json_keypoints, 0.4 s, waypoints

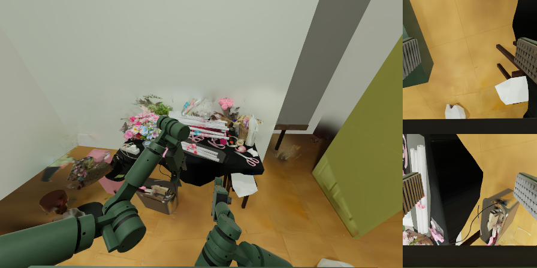R 485 -65 123, 71 -1 -70, -69 13 -71, 85. L 553 103 146, 11 -9 -99, 98 -18 12, 85. Base. Head 0 32. Camera 106 2 696, 85 0 -53, 0 -100 0
{"right": {"points": [399.5, -63.4, 207.5, 521.6, -72.0, 160.6, 448.6, -58.2, 86.1]}, "left": {"points": [540.0, 114.6, 264.9, 604.2, 93.7, 152.6, 501.5, 112.8, 139.7]}, "base": [0.0, 0.0, 0.000], "head": [0.000, 0.555]}

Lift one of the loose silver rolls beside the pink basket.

{"right": {"points": [399.5, -63.4, 207.5, 521.6, -72.1, 160.6, 448.6, -58.4, 86.1]}, "left": {"points": [540.0, 113.5, 265.6, 604.2, 92.6, 153.3, 501.5, 111.7, 140.3]}, "base": [6.0, 0.0, 0.000]}
